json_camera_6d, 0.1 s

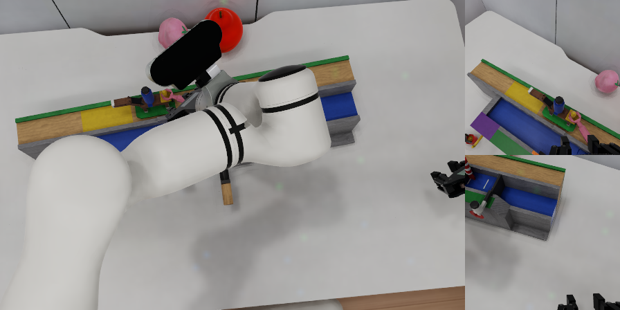R 346 28 778, -18 -6 98, 85 -50 13, 28. L -80 -77 760, -42 -9 90, 68 -69 25, 28. Camera 932, 0 -25 -97
{"right": {"position": [0.346, 0.028, 0.778], "rotation": [-0.487, -0.862, -0.139, 0.854, -0.503, 0.129], "gripper": 0.028}, "left": {"position": [-0.080, -0.077, 0.760], "rotation": [-0.599, -0.720, -0.350, 0.683, -0.688, 0.247], "gripper": 0.028}}

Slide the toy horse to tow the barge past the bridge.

{"right": {"position": [0.346, 0.028, 0.778], "rotation": [-0.488, -0.861, -0.140, 0.854, -0.505, 0.128], "gripper": 0.028}, "left": {"position": [-0.085, -0.081, 0.764], "rotation": [-0.596, -0.694, -0.404, 0.662, -0.709, 0.241], "gripper": 0.028}}
